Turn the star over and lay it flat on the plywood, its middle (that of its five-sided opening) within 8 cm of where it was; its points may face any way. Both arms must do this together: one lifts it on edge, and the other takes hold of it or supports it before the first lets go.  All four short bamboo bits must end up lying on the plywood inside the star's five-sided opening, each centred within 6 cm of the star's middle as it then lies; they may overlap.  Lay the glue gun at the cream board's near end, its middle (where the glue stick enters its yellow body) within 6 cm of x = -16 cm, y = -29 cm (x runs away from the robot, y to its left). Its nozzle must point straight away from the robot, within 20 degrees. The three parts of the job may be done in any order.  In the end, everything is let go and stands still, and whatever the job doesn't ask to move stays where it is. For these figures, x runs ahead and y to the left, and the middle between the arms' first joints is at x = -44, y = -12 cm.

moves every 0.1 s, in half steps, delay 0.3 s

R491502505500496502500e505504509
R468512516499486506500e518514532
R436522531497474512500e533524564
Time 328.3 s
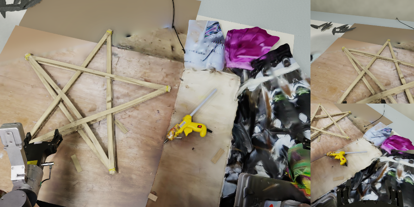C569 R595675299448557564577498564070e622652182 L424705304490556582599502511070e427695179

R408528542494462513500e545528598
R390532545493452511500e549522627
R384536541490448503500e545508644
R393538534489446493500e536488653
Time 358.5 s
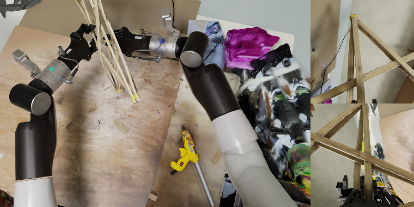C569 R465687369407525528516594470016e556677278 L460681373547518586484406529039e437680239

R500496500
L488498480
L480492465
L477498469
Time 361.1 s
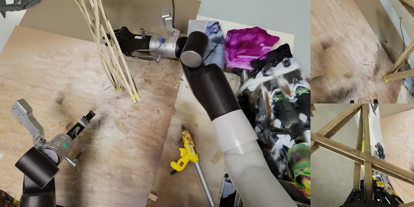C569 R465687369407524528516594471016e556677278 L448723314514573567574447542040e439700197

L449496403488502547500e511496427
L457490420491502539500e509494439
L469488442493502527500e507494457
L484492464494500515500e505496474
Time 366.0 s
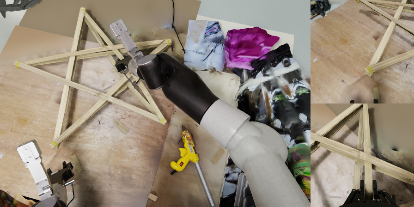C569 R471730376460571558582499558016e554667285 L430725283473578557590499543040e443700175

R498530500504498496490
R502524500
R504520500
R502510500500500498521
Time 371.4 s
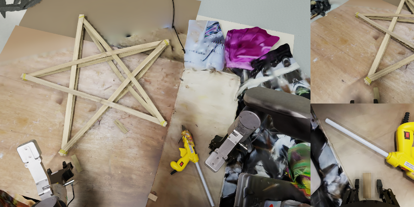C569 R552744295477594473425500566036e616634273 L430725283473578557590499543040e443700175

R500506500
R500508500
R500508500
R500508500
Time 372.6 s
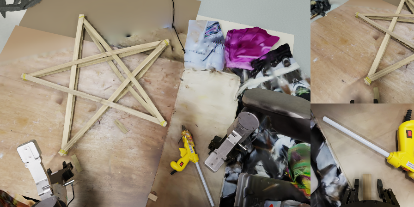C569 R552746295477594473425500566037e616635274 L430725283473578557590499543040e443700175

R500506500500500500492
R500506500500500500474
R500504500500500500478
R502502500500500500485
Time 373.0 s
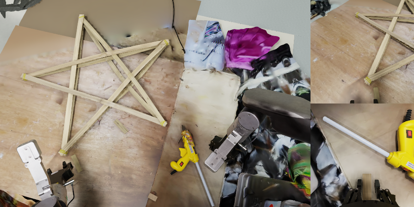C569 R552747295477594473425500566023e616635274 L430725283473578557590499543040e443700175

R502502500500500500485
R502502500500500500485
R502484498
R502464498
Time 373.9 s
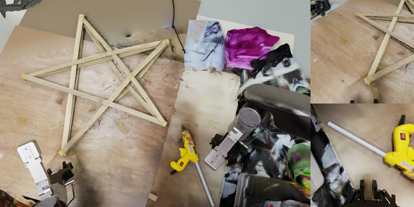C569 R549736297477593472426502567016e617633273 L430725283473578557590499543040e443700175

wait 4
R489498509502502502490e495500505
R458498535503510508490e482504516
R413496572508520517490e462512534
R371494602511530523490e442520546
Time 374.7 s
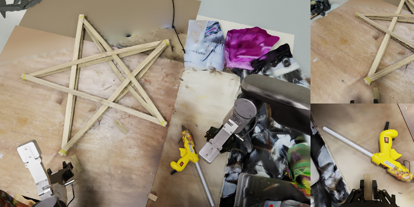C569 R546733299476594474425500567016e614632275 L430725283473578557590499543040e443700175

R335488621512538532490e425530554
R307480634512546538490e409542554
R291474636509554541490e396554548
R290472628503560545490e385564539
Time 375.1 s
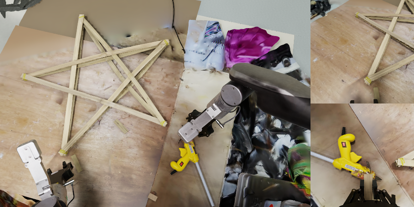C569 R521730319456589488443483581016e604636282 L430725283473578557590499543040e443700175

R303478614495564544490e380572526
R329492597487566539490e378576510
R359512572480566534490e382576496
R392536546475562527490e391570483
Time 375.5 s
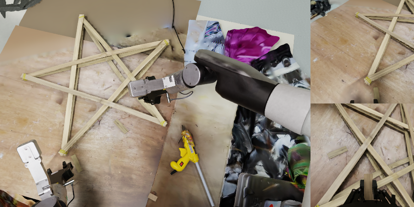C569 R480723348431571517492469595016e583647290 L430725283473578557590499543040e443700175

R421554523469556521490e404562475
R445562502470546513490e421550473
R465558490475534507490e441538475
R481540488483518504490e466522484
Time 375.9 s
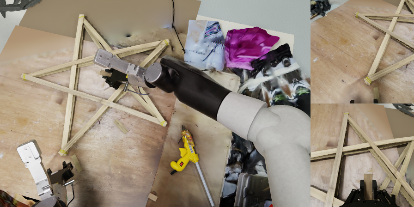C569 R457728361431561539541488590016e562659289 L430725283473578557590499543040e443700175

R495518493494508501490e487510492
R500504500
hold
hold
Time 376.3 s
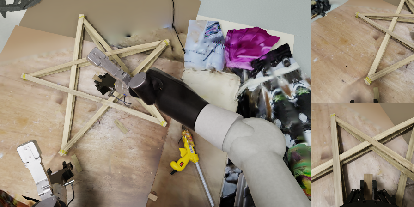C569 R452735360436563543555500583016e553665285 L430725283473578557590499543040e443700175

hold
R500512496
R499520494
R499528494
R500532496
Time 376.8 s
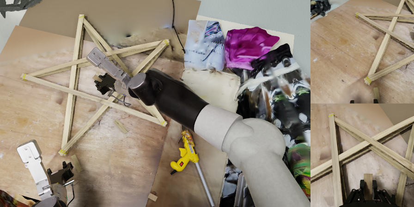C569 R452736359436563543555500583016e552666285 L430725283473578557590499543040e443700175

R500522498498498498515
R500508498498498498515
R500478500502500500513
R502460500
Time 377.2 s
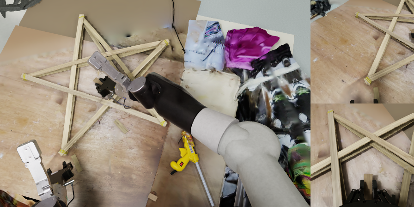C569 R452741358436564542556501583017e551667284 L430725283473578557590499543040e443700175

R516430480493504493505
R529410457488508484505
R533402441484508480500
R538414430481510476500
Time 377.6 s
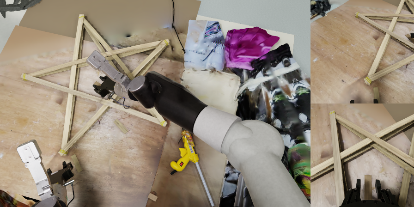C569 R453735356439567541557501582032e555665285 L430725283473578557590499543040e443700175

R537416428481512476500
R535418426480512478500
R517448458489506489500
R497482488e501484506
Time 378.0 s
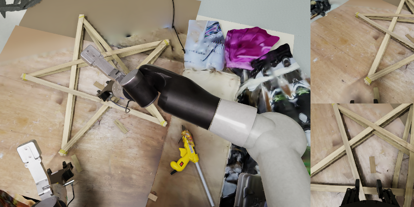C569 R462718342456583535564502576035e563661288 L430725283473578557590499543040e443700175

Re503482508
R505500505
hold
hold
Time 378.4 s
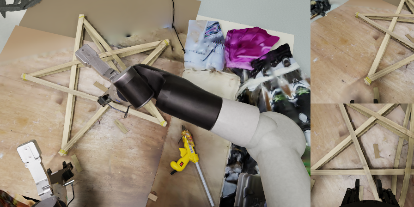C569 R464711336461586532566502575035e563660289 L430725283473578557590499543040e443700175

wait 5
R516564470493504493500e503520492
R551682405480512478500e509558473
R569718373477512471500e512570465
R542628414486504482500e509542477
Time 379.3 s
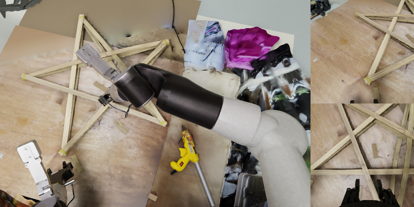C569 R465714335462587532568502574035e564662288 L430725283473578557590499543040e443700175

R511530475
hold
hold
hold
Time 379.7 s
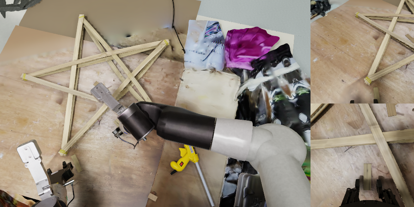C569 R474742319476594525572500570035e565669284 L430725283473578557590499543040e443700175

R498502502
R498504502
R496506502
R496508502
R496508502
R498510500e497490506
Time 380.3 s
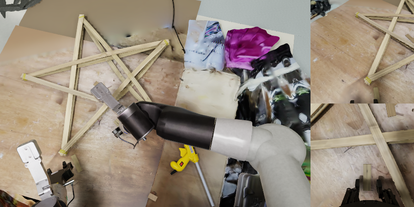C569 R473742320475594525572500570035e565669284 L430725283473578557590499543040e443700175

R498510498e499488506
R500506502
R500508500
R500508500
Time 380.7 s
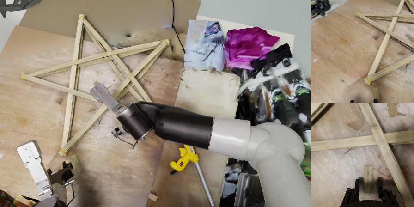C569 R473744320475594525572500570035e564668285 L430725283473578557590499543040e443700175

R500508498
R500510498
R498512498
R500510498
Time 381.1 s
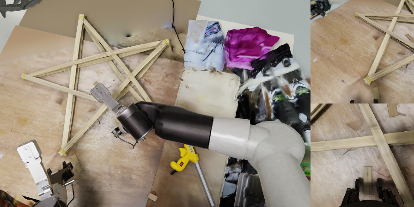C569 R473745320475594525572500570035e564668285 L430725283473578557590499543040e443700175

R500510498
R500510498
R500500500
R500500500
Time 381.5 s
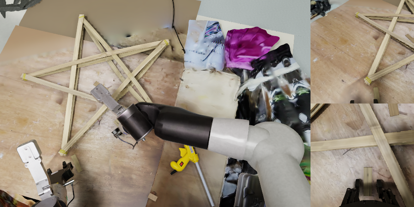C569 R472746320475593525572500570035e563668285 L430725283473578557590499543040e443700175

hold
hold
R500502500500500500492
R500504500500500500492
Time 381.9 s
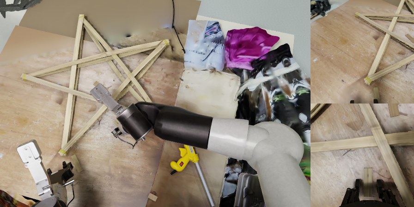C569 R472746321475594525572500570035e563668285 L430725283473578557590499543040e443700175

R500506500500500500488
R500508498500500500492
R500506498500500500475
R502506500500500500479
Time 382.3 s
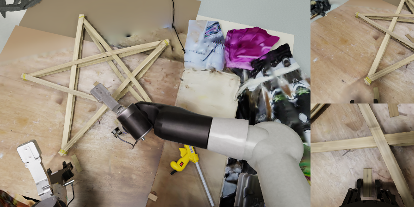C569 R472746321475594525572500570026e563668285 L430725283473578557590499543040e443700175

R502504500500500500486
R502504500500500500486
R502504498500500500486
R502484498
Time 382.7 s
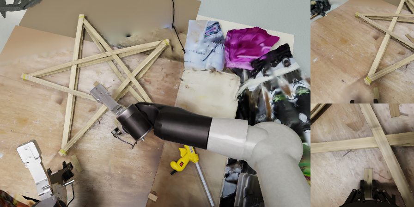C569 R472746321475593525572501570015e563668285 L430725283473578557590499543040e443700175

R504466498
R494424513509498509490
R487392527518498518490
R491426521512498514490
R499472510
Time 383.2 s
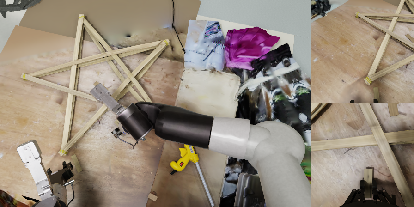C569 R472740320473593527571500570015e565667285 L430725283473578557590499543040e443700175

R500496502
R498496500
R498496502
R498496502
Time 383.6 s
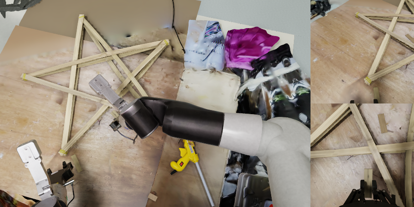C569 R472731323468590531571501571015e569665287 L430725283473578557590499543040e443700175

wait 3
R497500508e496500500
R487500525503504506490e490502499
R472500547507510513490e482506498
R464502568508510517490e474508497
R458502582510510519490e466510494
R459502594514510520490e462512494
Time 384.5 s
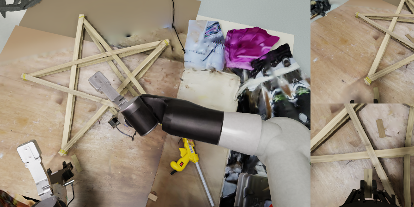C569 R469730329465587535573502569015e567665286 L430725283473578557590499543040e443700175

R459504594516506520490e459514491
R465508589516502518490e459514489
R473514577516498514490e461512487
R478518564517494510490e461512487
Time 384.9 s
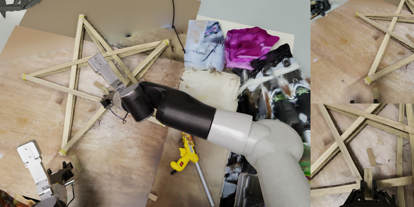C569 R460730348454576546575506565015e561667285 L430725283473578557590499543040e443700175

R484524546513490508490e465512488
R490528531510488503490e469510488
R496528520508488501490e473508489
R495524507504490500490e479506491
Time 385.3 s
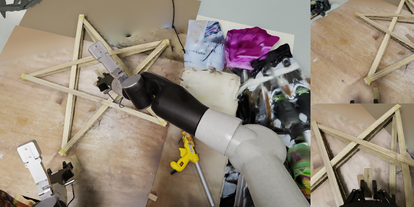C569 R455732362446566552571504570015e553669283 L430725283473578557590499543040e443700175

R498518502e487504494
R498508500e494502497
R498504498
hold
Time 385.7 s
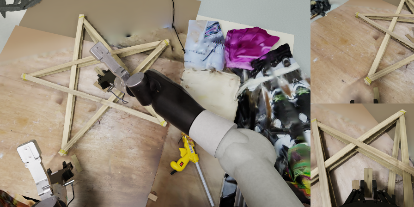C569 R454737365442564551566501575015e549670281 L430725283473578557590499543040e443700175

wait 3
R496510496502500498490
R495520493
R497528494
R500532496
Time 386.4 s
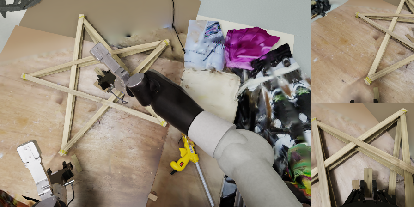C569 R454737365442563551567500575015e548670281 L430725283473578557590499543040e443700175

R500520498500500500515
R500508496500500500515
R500480498500498500513
R500460500
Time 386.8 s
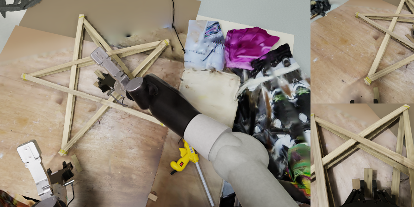C569 R454742364442563552567500574016e546671280 L430725283473578557590499543040e443700175

R513430479502500500506
R522410454502500500505
R518444466
R507482489
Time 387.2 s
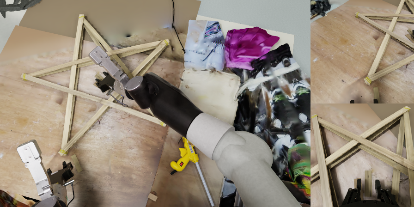C569 R454734362443564551566499575031e551671281 L430725283473578557590499543040e443700175

R504502498
hold
hold
R498498496e502500500
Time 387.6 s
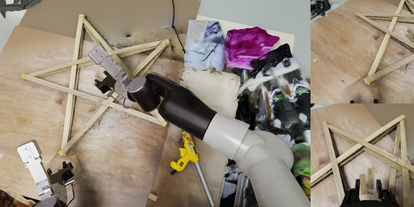C569 R456727358442563551566499575034e560672282 L430725283473578557590499543040e443700175

R490488485e506496503
R478478467502496502500e509490507
R470470446502492502500e517484512
R474474426500492500500e520480514
R477482405498490498500e524476515
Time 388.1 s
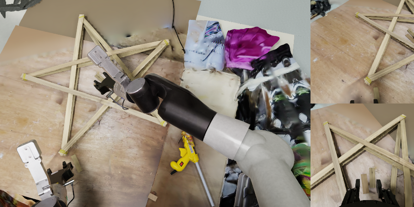C569 R454725354441563551566500576034e561671283 L430725283473578557590499543040e443700175

R490498382493488493500e526472517
R508514364489488489500e528470517
R532530351486488482500e530468516
R557546340483488476500e531466514
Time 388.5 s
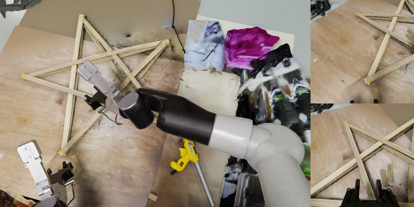C569 R450723335439566545561502579034e565667285 L430725283473578557590499543040e443700175

R582554336481488472500e531466514
R605558341480488465500e531468510
R623554349480490463500e529470507
R629544362482490464500e527472507
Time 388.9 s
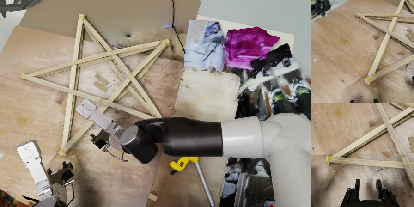C569 R460731302448580531556504583034e571661288 L430725283473578557590499543040e443700175

R627534382484492466500e526474505
R612522404487494470500e522480505
R587514432490494479500e516484502
R553506460493496487500e510490501
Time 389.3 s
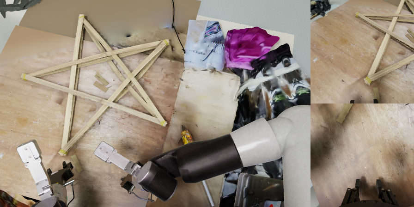C569 R486741274470594516551502586034e577656289 L430725283473578557590499543040e443700175

R524502487e504496500
R506500497
hold
hold
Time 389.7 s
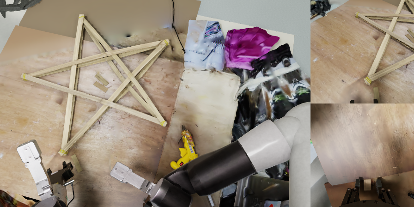C569 R498742264479597511549501587034e579654290 L430725283473578557590499543040e443700175

hold
R502504500
R502506500500496500500
R502508500
R502508500502496500500
R502508500502496500500e491488505
R502510496500494500500e489488507
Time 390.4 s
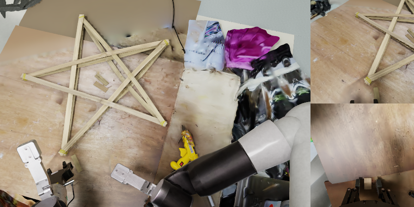C569 R498743264479597510548501588034e579653290 L430725283473578557590499543040e443700175

R500504502
R500506502
R498506500
R498508498
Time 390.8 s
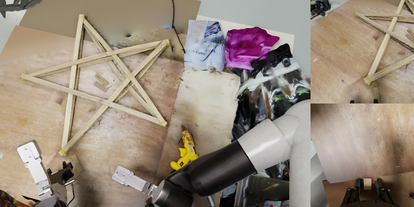C569 R499745264479597511545500589034e578652290 L430725283473578557590499543040e443700175

R498508498
R500508500
R500508500
R500510498
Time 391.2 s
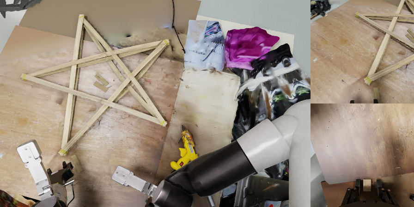C569 R499746264479597511545500589034e578652290 L430725283473578557590499543040e443700175

R498510498e490496503
R500500500
R500500500
hold
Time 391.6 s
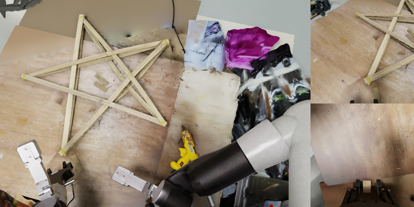C569 R498747264478597511545500589033e578653290 L430725283473578557590499543040e443700175

hold
R498502500500500502492
R498502500500500502492
R500504500500500500488
